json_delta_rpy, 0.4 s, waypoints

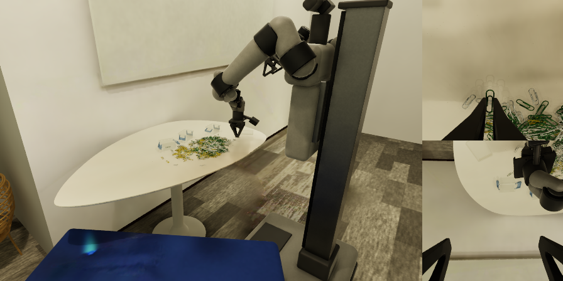R 275 -243 360, 57 1 -82, -3 100 -1, 90. L 375 -133 41, 0 0 -100, -21 98 0, 7. Camera -319 979 540, 57 -73 -38, -79 -62 0

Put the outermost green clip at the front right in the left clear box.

{"left": {"position": {"x": 28.3, "y": 33.3, "z": 34.5}, "rotation": {"roll": -2.2, "pitch": -1.8, "yaw": 6.7}, "grip": 0.07}}
